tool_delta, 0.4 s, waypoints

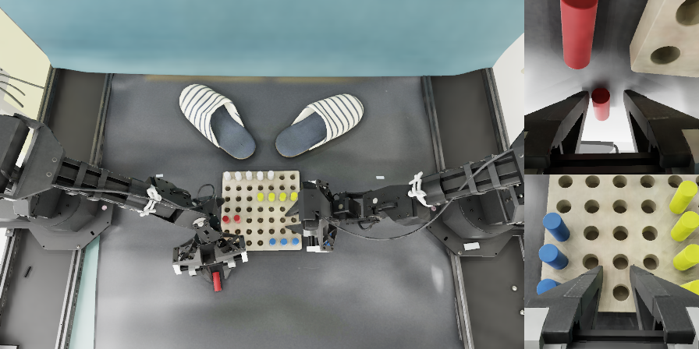R 57 754 126, -71 70 -1, -1 0 100, 21. L -111 770 7, 8 87 -49, 98 1 18, 27. Camera 783, -1 95 30, 100 1 0

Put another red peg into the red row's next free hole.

R494503500500497500501 L499498502501500501473
